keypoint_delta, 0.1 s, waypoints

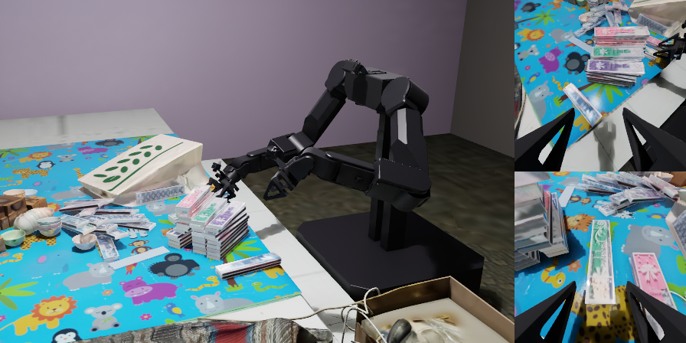R -170 800 1895, -63 60 -50, -63 -1 78, 75. L 40 620 1513, -68 71 20, 28 1 96, 72. Camera 853, 0 34 94, 100 0 0

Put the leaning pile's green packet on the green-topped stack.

R499513499504501498498501504 L501501500496499495500499503
